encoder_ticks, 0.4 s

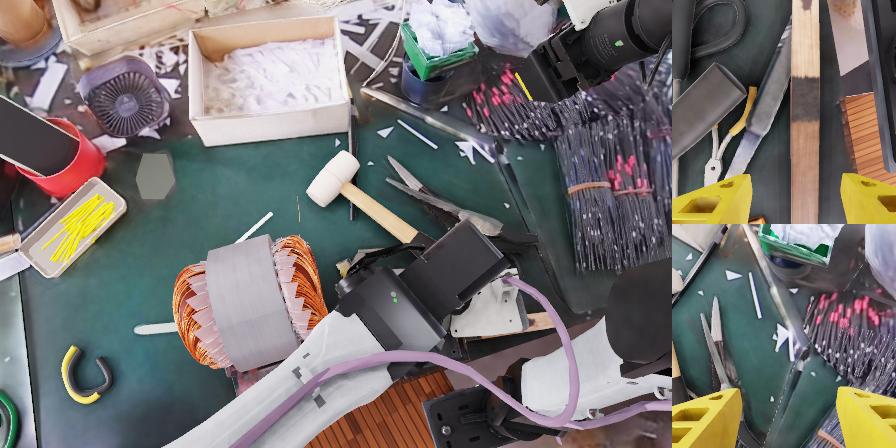R joints -26 102 106 -78 -19 -46, 363 -345 235, 38 17 -91, 39 -92 -1, 49. L joints -67 102 78 -43 12 28, 131 -163 109, -4 -42 -91, -99 13 -1, 45. Camera 95 -18 699, 31 -9 -95, -27 -96 0
1754,3203,3256,1160,1831,1528,49,1290,3213,2934,1554,2184,2372,45

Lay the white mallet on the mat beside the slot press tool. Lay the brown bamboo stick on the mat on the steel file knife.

1754,3203,3256,1160,1831,1528,50,1290,3187,2952,1495,2185,2372,46
